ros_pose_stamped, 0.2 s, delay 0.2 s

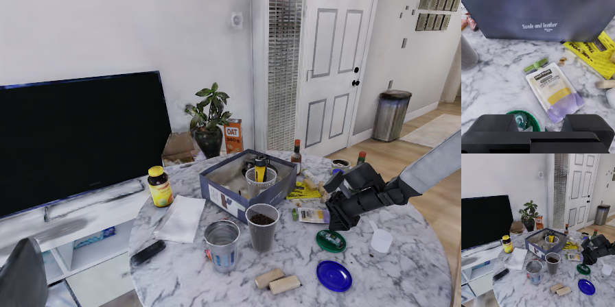R 438 -7 28, 68 4 -73, 6 -100 1, 21. Camera 255 596 572, 67 -61 -43, -70 -72 -6
pose: {position: {x: 0.4382, y: -0.0069, z: 0.0282}, orientation: {x: -0.930, y: -0.032, z: -0.366, w: 0.006}}
gripper: {position: 0.0206}

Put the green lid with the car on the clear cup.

pose: {position: {x: 0.4343, y: -0.0068, z: 0.0181}, orientation: {x: -0.935, y: -0.032, z: -0.354, w: 0.009}}
gripper: {position: 0.0213}
